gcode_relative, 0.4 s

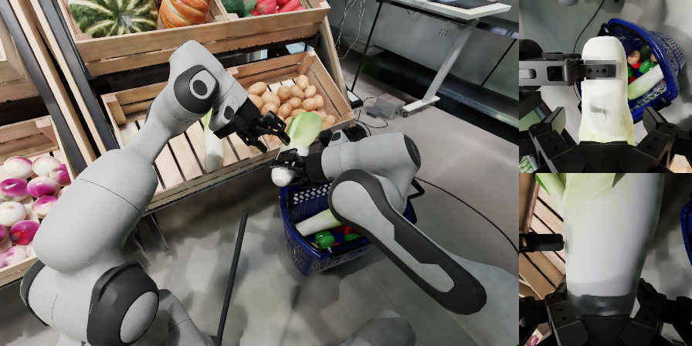R 375 1 575, 34 69 -63, -8 -65 -75, 66. L 423 26 634, -8 -69 -72, 34 66 -67, 85. Camera -106 41 1085, 68 4 -73, 8 -100 2

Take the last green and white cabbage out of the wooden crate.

T1 G91 G1 X4.6 Y-34.5 Z-7.3 A-10.2 B8.8 C-12.5 S26.6
T2 G91 G1 X19.0 Y72.8 Z-8.2 A19.0 B-4.5 C12.8 S85.0
